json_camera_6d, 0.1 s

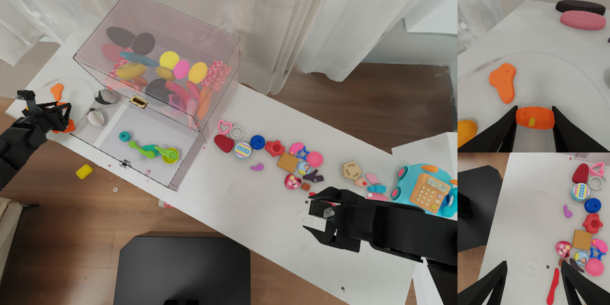R 180 131 464, -49 8 87, 27 -93 24, 60. L -560 -156 720, 9 -70 71, 99 12 -1, 38. Camera 686, 1 -24 -97
{"right": {"position": [0.180, 0.131, 0.464], "rotation": [-0.831, -0.349, -0.434, 0.268, -0.934, 0.237], "gripper": 0.060}, "left": {"position": [-0.560, -0.156, 0.720], "rotation": [0.077, -0.706, -0.704, 0.993, 0.121, -0.012], "gripper": 0.038}}

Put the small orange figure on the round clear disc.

{"right": {"position": [0.180, 0.131, 0.464], "rotation": [-0.830, -0.349, -0.434, 0.268, -0.934, 0.238], "gripper": 0.061}, "left": {"position": [-0.560, -0.156, 0.720], "rotation": [0.078, -0.706, -0.704, 0.993, 0.121, -0.011], "gripper": 0.034}}
